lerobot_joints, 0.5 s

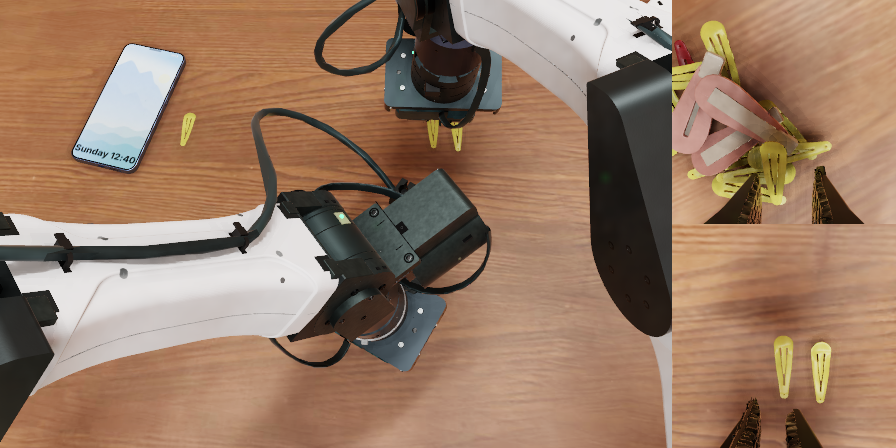R joints 25 126 100 -54 4 26, 435 -56 57, 23 3 -97, 1 -100 -3, 14. L joints -52 102 57 -30 -7 -23, 225 -21 30, 23 -13 -96, -49 -87 0, 23. Camera -6 -24 699, 44 8 -90, 7 -100 -6
{"right_j1.pos": 25.4, "right_j2.pos": 126.2, "right_j3.pos": 100.2, "right_j4.pos": -53.8, "right_j5.pos": 4.0, "right_j6.pos": 26.2, "right_grip.pos": 15, "left_j1.pos": -51.6, "left_j2.pos": 102.0, "left_j3.pos": 56.6, "left_j4.pos": -30.1, "left_j5.pos": -6.9, "left_j6.pos": -22.9, "left_grip.pos": 24}

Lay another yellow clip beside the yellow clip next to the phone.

{"right_j1.pos": 25.4, "right_j2.pos": 126.2, "right_j3.pos": 100.2, "right_j4.pos": -53.8, "right_j5.pos": 4.0, "right_j6.pos": 26.2, "right_grip.pos": 15, "left_j1.pos": -51.6, "left_j2.pos": 102.0, "left_j3.pos": 56.1, "left_j4.pos": -29.5, "left_j5.pos": -8.3, "left_j6.pos": -26.0, "left_grip.pos": 23}
